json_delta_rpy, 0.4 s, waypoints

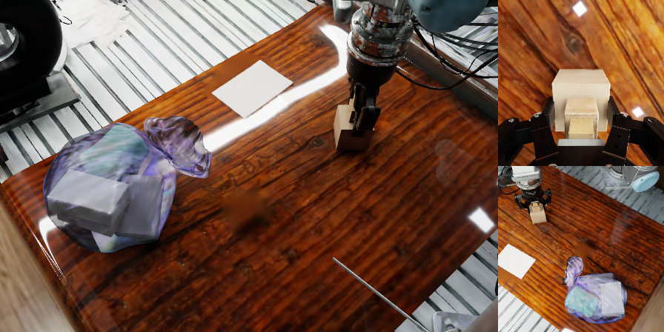R 466 -138 57, 0 0 -100, 78 -63 0, 60. Camera 121 391 733, 45 -38 -81, -62 -78 1

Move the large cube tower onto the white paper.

{"arm": {"position": {"x": 1.4, "y": 0.1, "z": 4.9}, "rotation": {"roll": 0.0, "pitch": 0.4, "yaw": 0.0}, "grip": 0.22}}
